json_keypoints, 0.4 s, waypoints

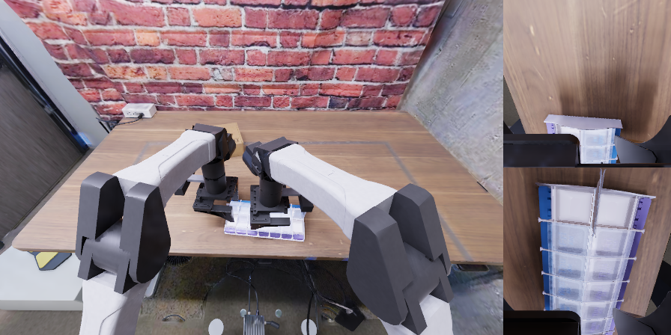R 400 31 33, 1 1 -100, -100 -2 -1, 73. L 422 88 34, -11 1 -99, 99 -7 -11, 74. Camera 109 21 544, 69 2 -73, 2 -100 -2
{"right": {"points": [398.8, 30.2, 152.8, 446.9, 31.9, 33.4, 353.8, 30.4, 32.2]}, "left": {"points": [434.9, 86.0, 152.9, 468.5, 84.3, 28.5, 375.3, 91.2, 38.7]}}

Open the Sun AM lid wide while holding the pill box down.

{"right": {"points": [394.7, 26.1, 127.5, 436.1, 19.8, 5.6, 342.2, 18.4, 10.0]}, "left": {"points": [422.2, 89.3, 186.0, 458.6, 87.1, 62.4, 365.2, 94.0, 70.5]}}
